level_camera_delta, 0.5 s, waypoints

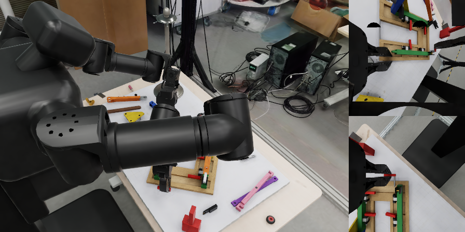R -30 936 602, 3 100 0, 23 -1 97, 9. L -44 956 889, -10 87 -49, -98 1 21, 16. Camera 977, 0 70 72, 100 0 0

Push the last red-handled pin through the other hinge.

R509508514500500499491 L500500500500500500484
